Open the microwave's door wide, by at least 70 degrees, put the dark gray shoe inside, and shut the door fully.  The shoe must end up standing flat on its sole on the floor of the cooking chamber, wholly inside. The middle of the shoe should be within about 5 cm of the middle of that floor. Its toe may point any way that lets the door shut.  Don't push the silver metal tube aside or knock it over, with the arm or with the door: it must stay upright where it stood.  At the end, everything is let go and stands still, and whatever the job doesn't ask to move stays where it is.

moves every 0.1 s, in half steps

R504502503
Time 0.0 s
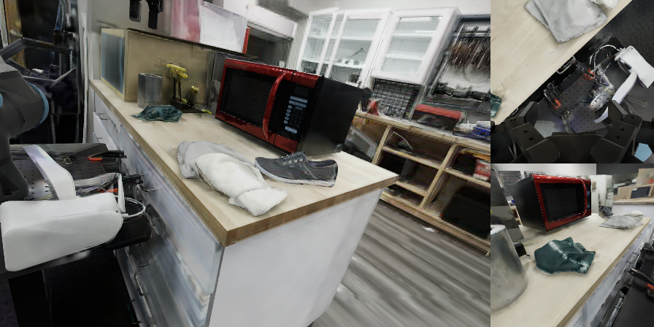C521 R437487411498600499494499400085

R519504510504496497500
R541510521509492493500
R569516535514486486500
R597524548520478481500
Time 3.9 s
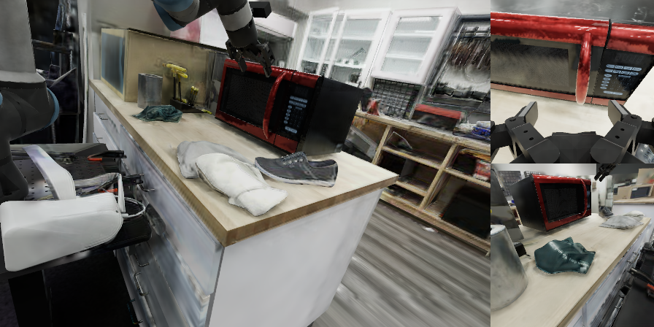C521 R510500444544567559580500440085

R524520513500460498500
R526522513500456498500
R526524515502454500500
R524520513502458500500
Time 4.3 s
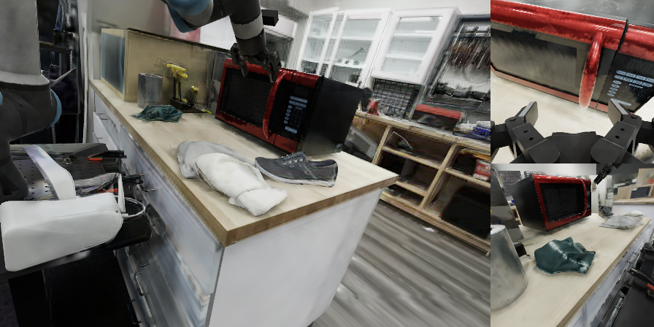C521 R512503446533567566590500456085

R526522513502456500500
R526524513502454500500
R524520511500458498500
R526522513500456498500
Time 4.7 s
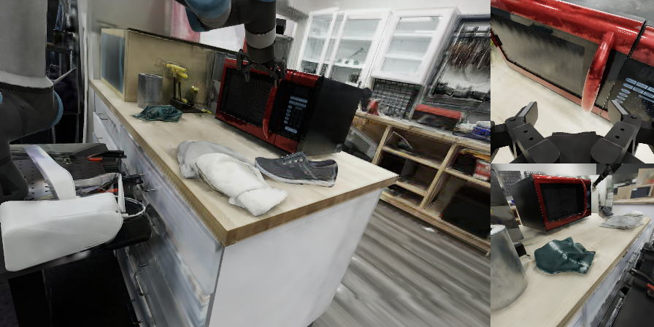C521 R515507448520567571596500473085

R526524513500454498500
R524520513500458500500
R518524518502466500500
R513524522502472500500
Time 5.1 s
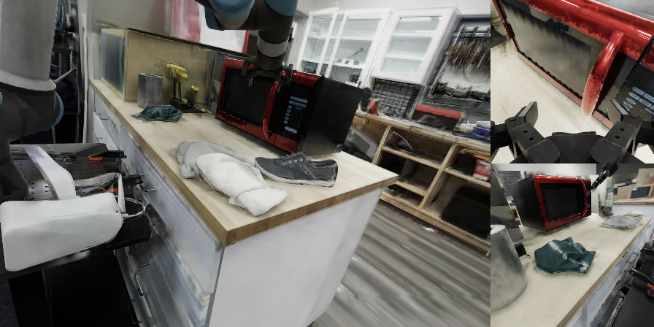C521 R518510450507567574599500490085

R510528527502478500500
R506530531500480500500
R504532534500482498500
R502526530500486498500
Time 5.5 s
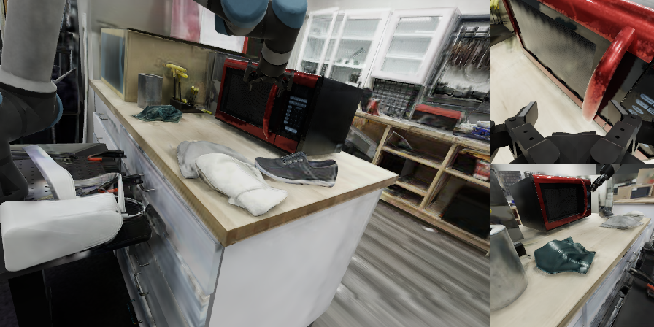C521 R518513453501567574600500498085

R498526531500490498500
R496526531500494500500
R492526533
R492524531
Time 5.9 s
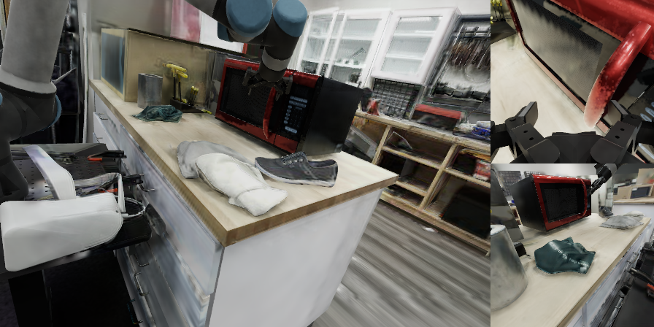C521 R518517456499567574600500502085

R493518523
R496512517
R497508510
R499504506
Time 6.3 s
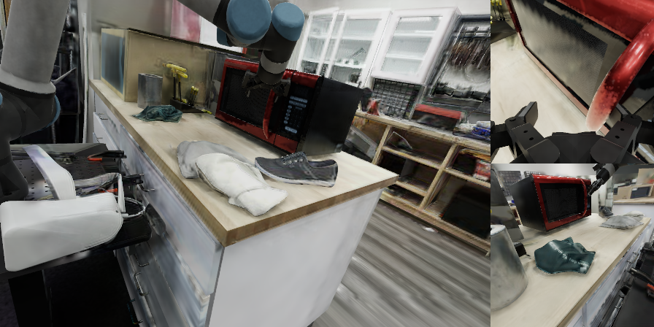C521 R518518458499567574600500502085

R488502500500502500500
R477502493500506500500
R466502488500508500500
R460498485500510498500
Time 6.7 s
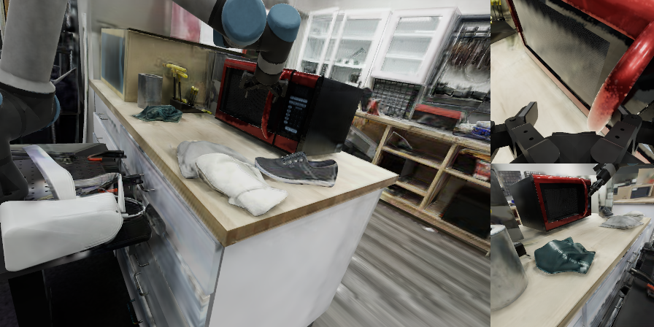C521 R515519458499567574600501500085

R457496481500512498500
R455494480500512498500
R455494480500514498500
R455494478500514498500
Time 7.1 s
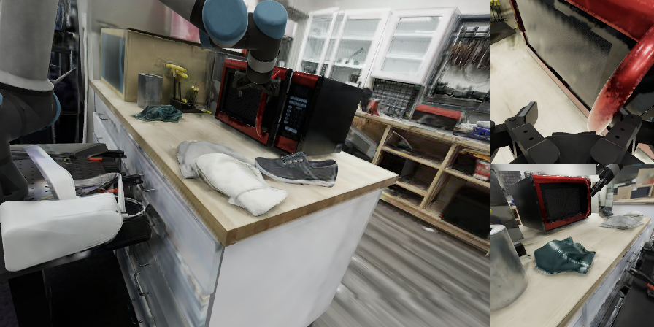C521 R510519456503567574600501495085

R465494482500510498500
R464494485500510498500
R464494485500510498500
R460494485502512498500
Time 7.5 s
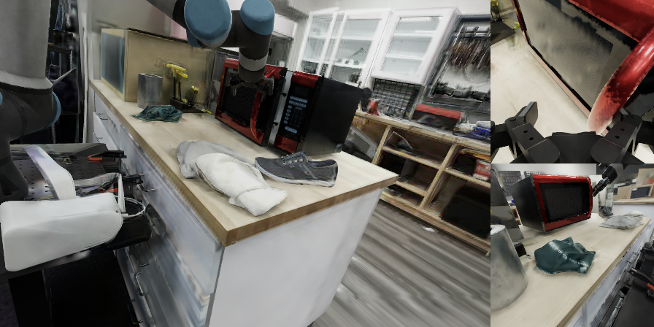C521 R506519454507567574600500491085

R455494484502514498500
R455494484502514500500
R454494484500514500500
R453494482500514500500
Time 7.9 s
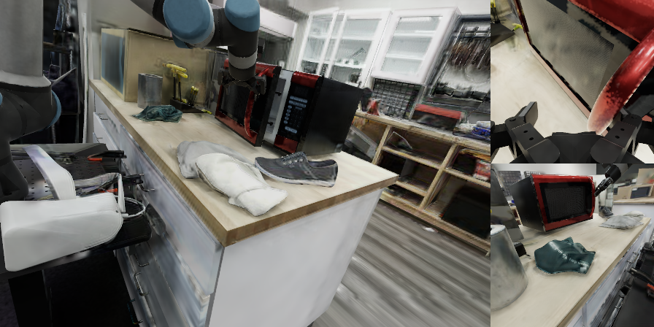C521 R500519452511567574599500485085

R460494485500512498500
R460494487500512498500
R458494487500512498500
R456494490500514498500
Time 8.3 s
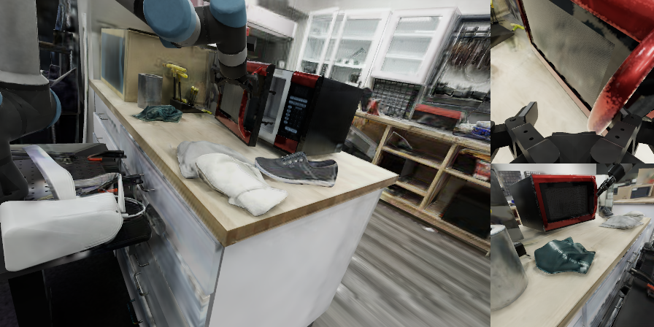C521 R495519451514567573598500480085

R454494490500514498500
R454494490500514498500
R452494490500514498500
R450494490500514498500
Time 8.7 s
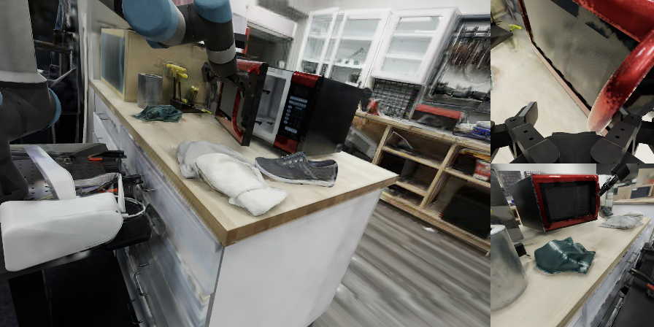C521 R490519450519567572597500475085

R457494492500512500500
R457494494500512500500
R455496496500512500500
R453496498500512498500
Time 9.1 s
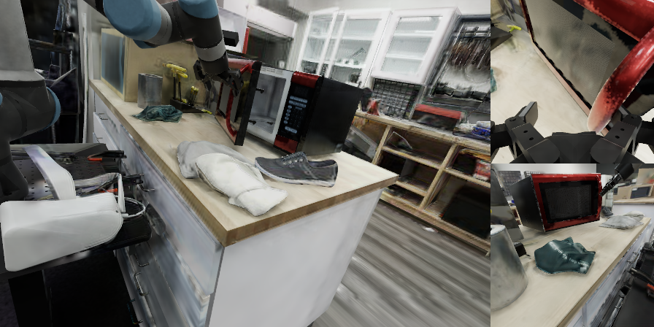C521 R485519449522567571595501470085

R452496500500514498500
R450496501500514498500
R450496501500514498500
R449496499500514498500
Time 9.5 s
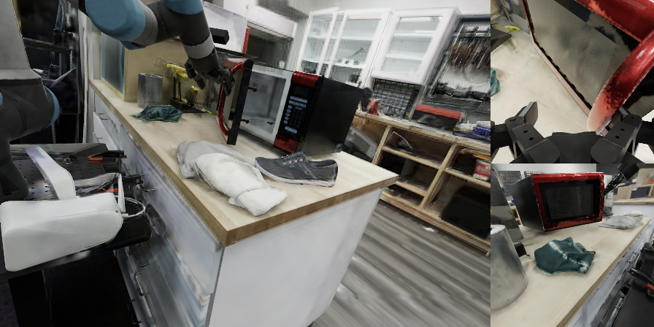C521 R479519449527567569593500464085

R456496500500512498500
R456496502500512498500
R456496502502512500500
R454496504502512500500
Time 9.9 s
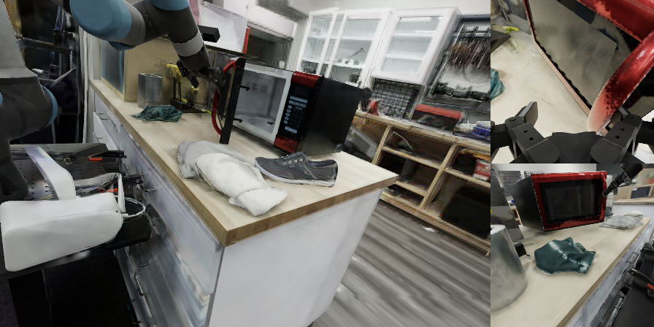C521 R474519449530567568591500459085

R452494504502512500500
R450496506500512498500
R448496507500512498500
R448496507500514498500
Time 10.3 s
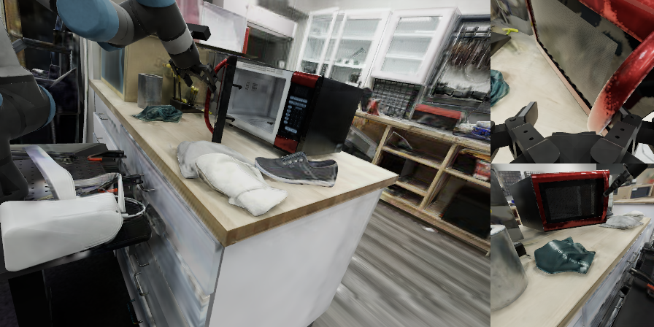C521 R468519449534567566589500454085

R456496506500512498500
R456496506500512498500
R457496508500512500500
R455496510500512500500
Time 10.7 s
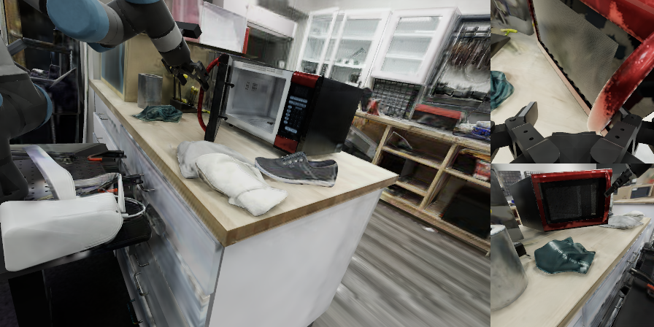C521 R463519450537567564587500450085

R453496510500512500500
R451496512500514498500
R451496512500514498500
R449496513500514498500
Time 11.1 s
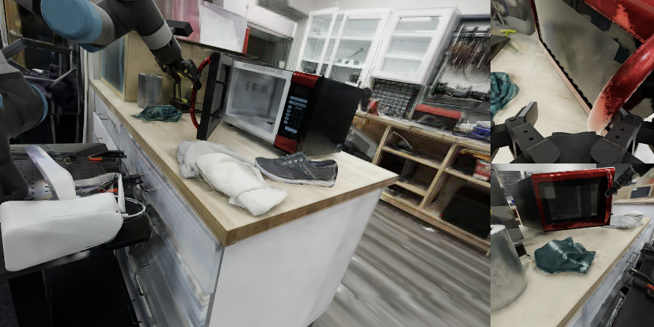C521 R458519452541567562584500445085

R457496512502512498500
R457496512502512498500
R457496514502512500500
R456496516500512500500
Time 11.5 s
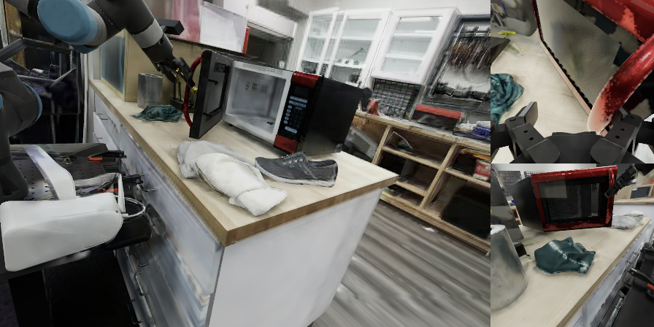C521 R452519453544567560581500441085

R454496518500512500500
R454496518500512498500
R454496518500514498500
R452496518500514498500
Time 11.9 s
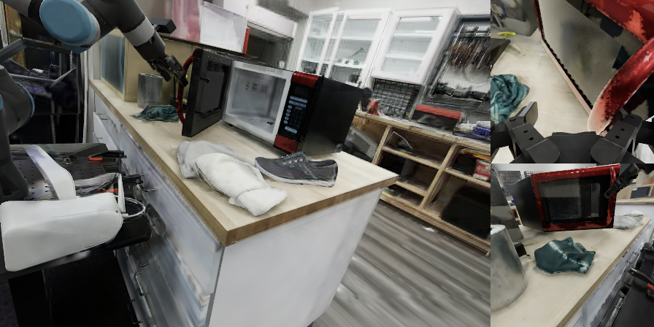C521 R447519455547567557577500437085

R458496516502512498500
R460496517502512500500
R460496519502512500500
R458496522500512500500
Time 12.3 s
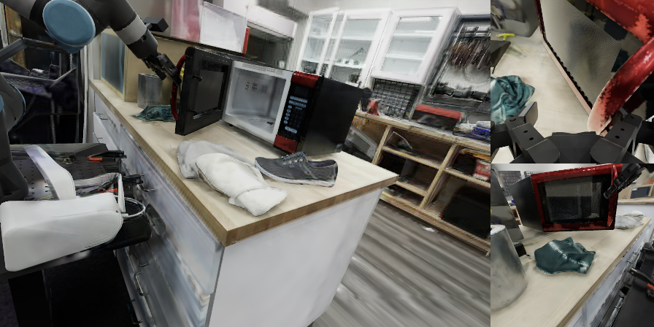C521 R442519457550567555574500433085

R457496524500512500500
R457496524500514498500
R457494526500514498500
R459494526502514498500
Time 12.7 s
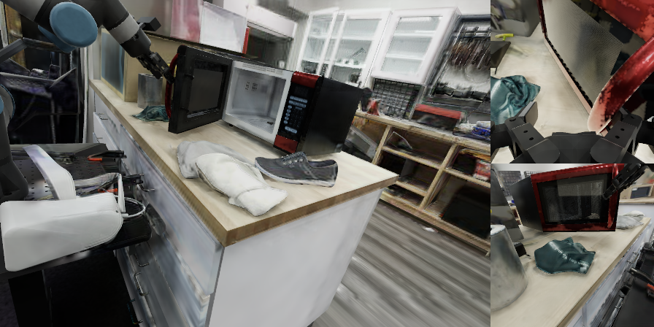C521 R437519460553567552570500429085

R465494523502512498500
R465494525502512498500
R465494525502512500500
R465494529500512500500
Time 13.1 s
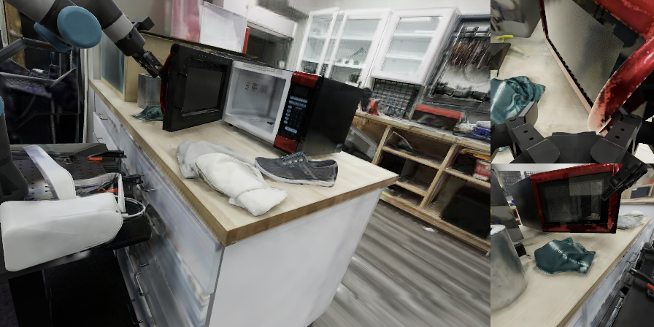C521 R433520463556567549566500425085

R464494531500512500500
R462494531500512500500
R462494531500514498500
R462494531502514498500
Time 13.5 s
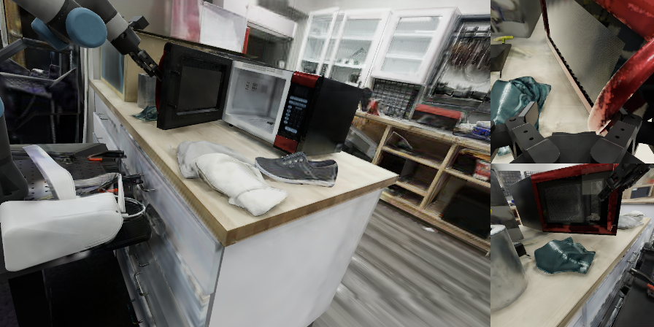C521 R428519466558567546562500422085

R467494528502512498500
R468494530502512500500
R468494532502512500500
R468494534500512500500
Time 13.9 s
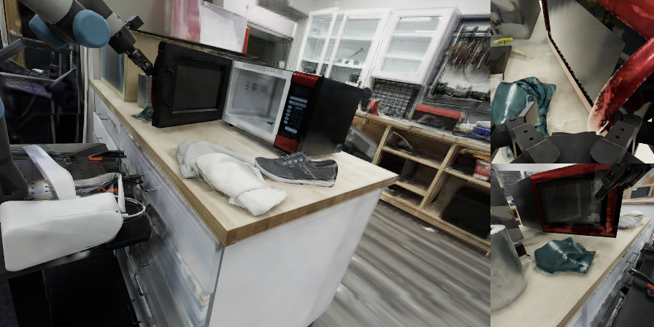C521 R424519469561567543558500418085

R466494535500512500500
R466494537500514500500
R466494537500514498500
R466494537500514498500
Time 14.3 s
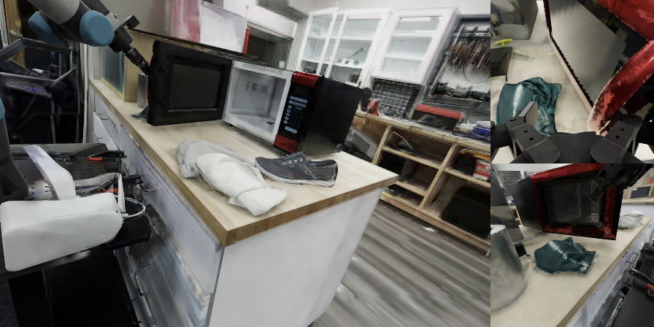C521 R420519474563567539553500415085

R470494534502512498500
R477494525502508500500
R486494516
R467462492
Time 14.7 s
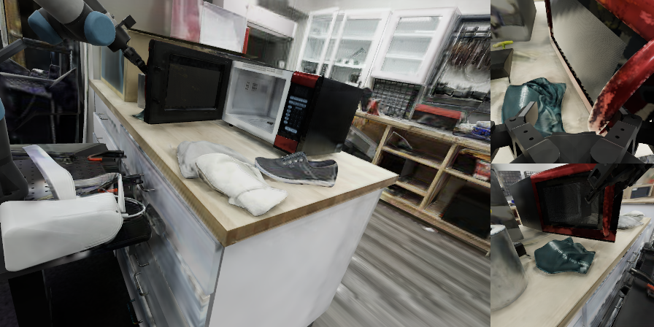C521 R417519476565567537550500413085

R444432471
R440390455
R440360445
R454338441
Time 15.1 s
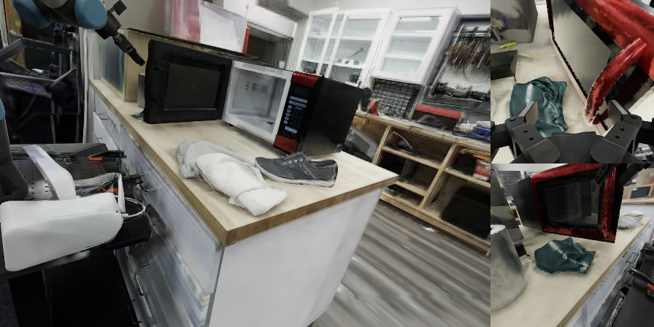C521 R411509472564567536549500413085

R468368454
R476360453
R495358448500502498500
R512346440500506498500
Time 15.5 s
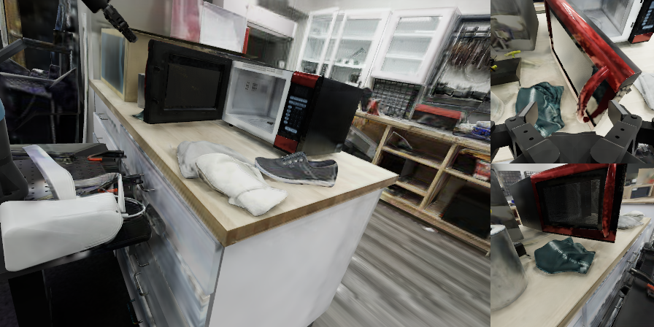C521 R408493467565567536549500413085

R539344430500510498500
R539378442502510500500
R556382436502512500500
R568384433502514500500
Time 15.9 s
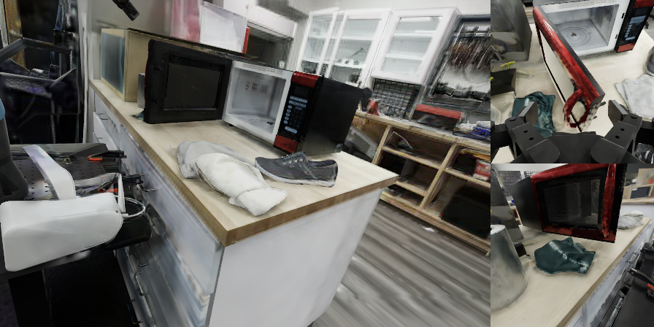C521 R413478460566567533546499411085

R583376425502516500500
R592368417502518500500
R572394434502514500500
R576392432502514500500
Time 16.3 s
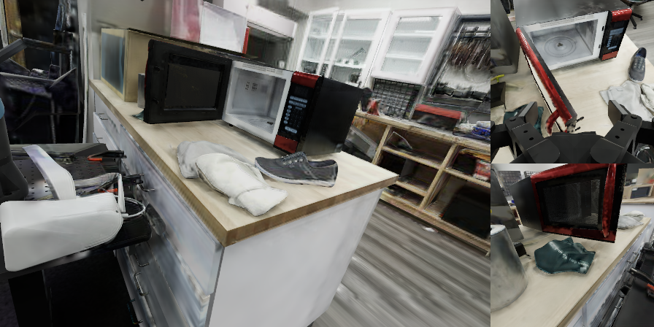C521 R423464451568567529540500408085

R552420451500510498500
R536442465500506498500
R521464477
R510478487
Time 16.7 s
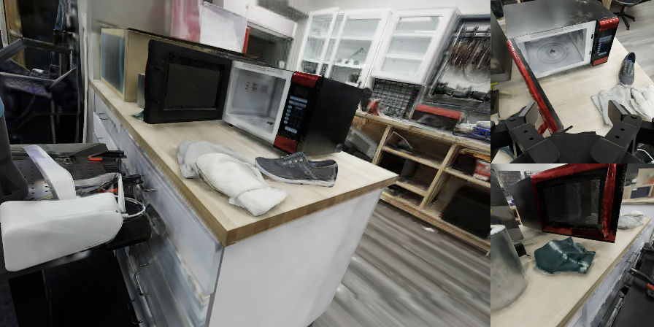C521 R428457447569567527537499407085

R505486491
R501490494
R499492496
R498494498
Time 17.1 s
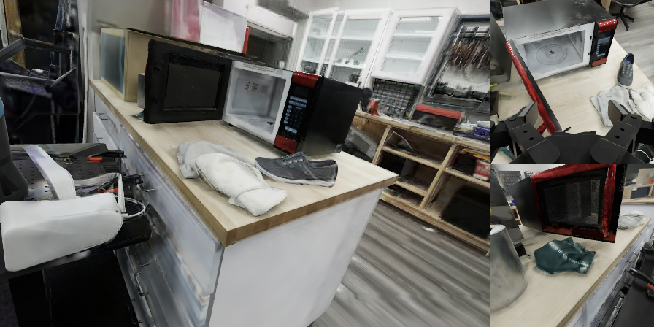C521 R428456446569567527536499407085

hold
hold
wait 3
R509506505
R532518514500504502500
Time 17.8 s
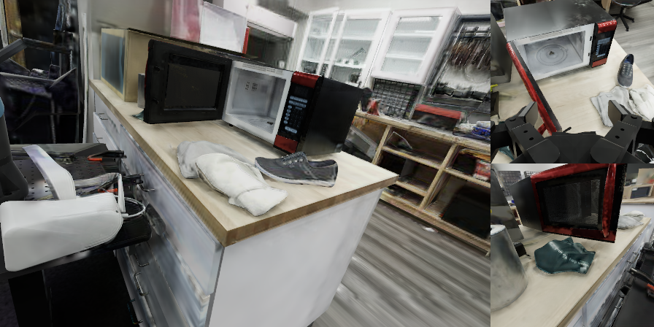C521 R428455446570567527536500407085

R572538525500506502500
R620564537500512502500
R671594540500516502500
R719624536498518502500
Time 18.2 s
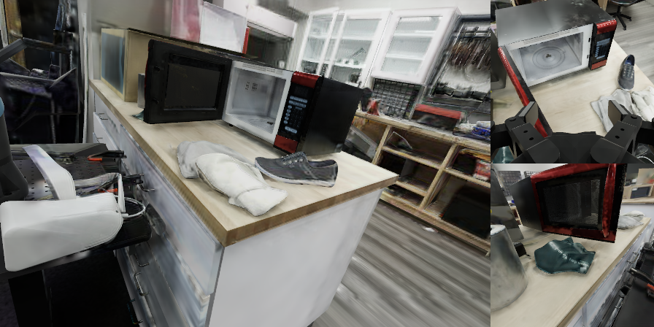C521 R440461450570567524533500405085

R683606524498516502500
R711628507498518502500
R734652482498520502500
R691626479500516502500
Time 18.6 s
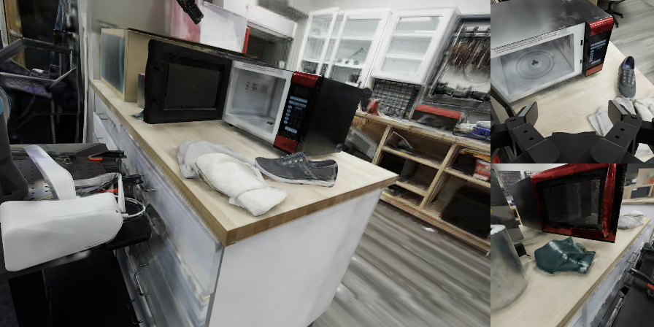C521 R465475452572567519525500403085

R718652451500518502500
R662616457500514502500
R688644427500516502500
R706670396500520502500
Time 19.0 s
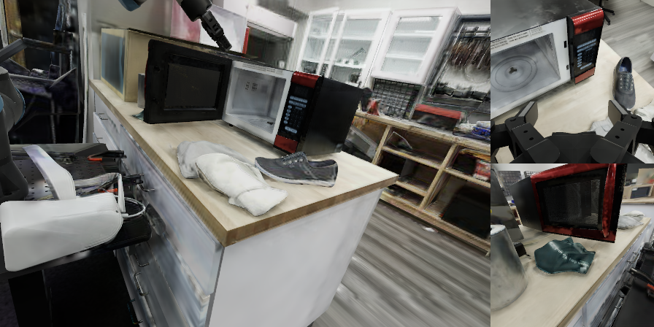C521 R488490447572568514519500402085

R667644407500516500500
R678664378500518500500
R627624405498512500500
R634640380498514500500
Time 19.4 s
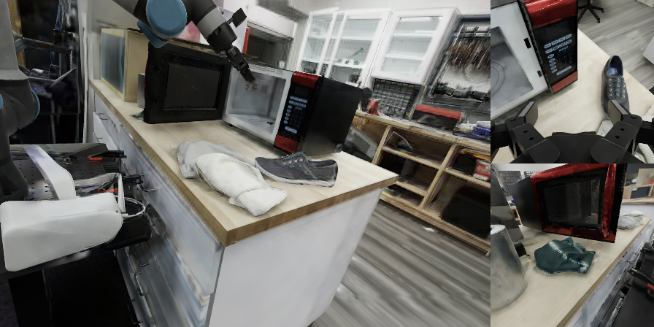C521 R509508435573567509512500401085

R631652360498516500500
R628662340500518500500
R598630370500514500500
R580622373500514500500
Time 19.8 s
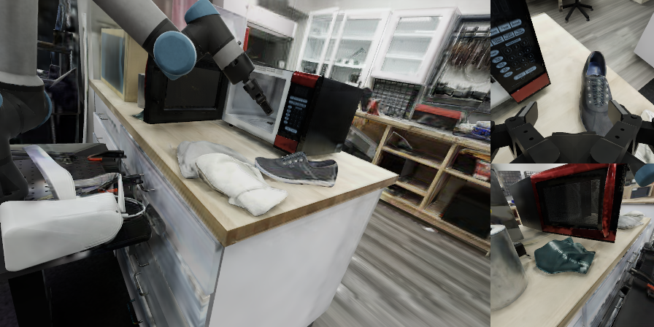C521 R523524419574567504506500400085

R560604389500510500500
R545584409500508500500
R530560436
R517540459
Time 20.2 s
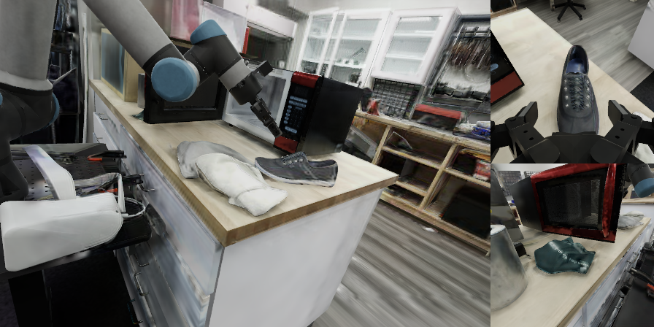C521 R530534408575567502502500400085

R509524477
R502516488
R501512492
R499510494
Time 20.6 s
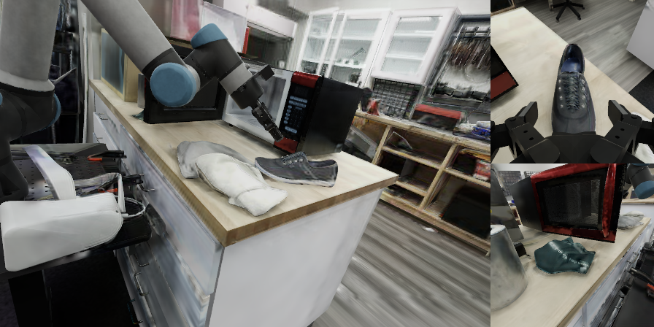C521 R530535406575567501502500400085

R499508496
R500506498
hold
hold
